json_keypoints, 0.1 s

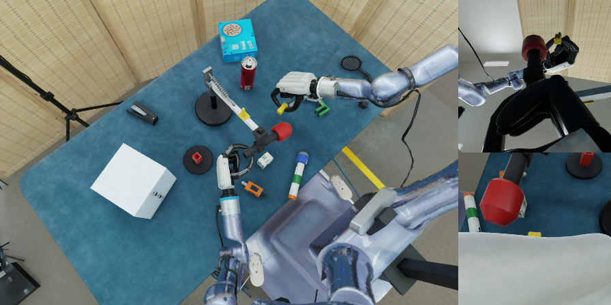R 424 -124 158, -18 64 -75, 98 18 -8, 15, tips -21 96 108, -42 108 136, -31 76 72, -48 78 65, -63 79 55. L 379 59 162, -12 -94 33, 99 -9 9, 27, tips 9 95 113, 31 117 139, 29 79 84, 44 75 72, 59 76 62. Camera 242 261 920, 22 -19 -96, -65 -76 0
{"right": {"points": [445.1, -200.7, 248.4, 406.6, -127.5, 159.7, 440.6, -121.2, 156.9], "thumb": [-20.8, 96.0, 108.2], "index": [-41.5, 107.8, 135.6], "middle": [-30.5, 76.3, 72.2], "ring": [-47.6, 78.1, 65.2], "little": [-62.7, 79.4, 54.7]}, "left": {"points": [392.6, 172.0, 123.1, 401.9, 57.2, 164.4, 355.2, 61.6, 160.1], "thumb": [9.3, 94.7, 113.2], "index": [30.6, 116.5, 139.1], "middle": [28.5, 79.2, 83.7], "ring": [43.7, 74.6, 72.3], "little": [58.9, 76.4, 61.9]}}

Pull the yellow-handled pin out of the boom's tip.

{"right": {"points": [413.0, -207.7, 193.6, 403.3, -121.9, 109.6, 423.3, -122.3, 109.3], "thumb": [-20.8, 95.9, 108.3]}, "left": {"points": [393.7, 173.4, 121.5, 389.9, 59.9, 161.7, 369.8, 61.8, 159.9], "index": [30.6, 116.1, 139.0]}}
